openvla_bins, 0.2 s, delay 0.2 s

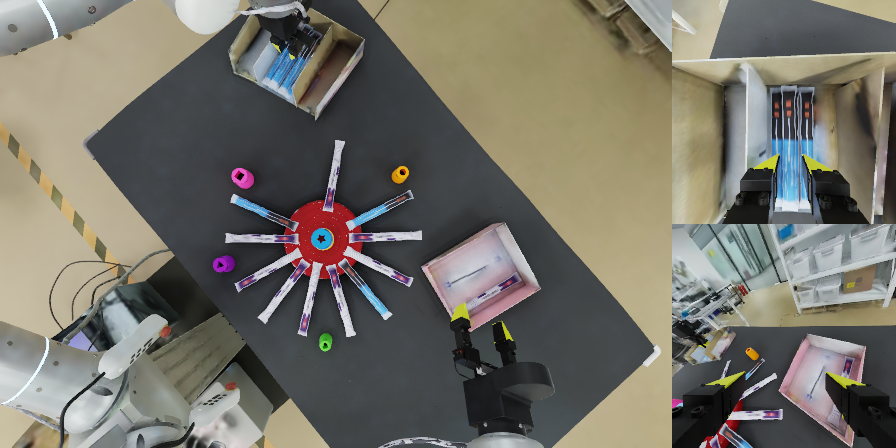R 243 164 636, 9 -73 68, 83 43 35, 85. L -105 -377 816, -1 7 100, 86 52 -2, 24. Camera 845, 0 -5 -100

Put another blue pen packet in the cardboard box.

128 128 128 128 128 128 255 126 136 118 128 129 135 68
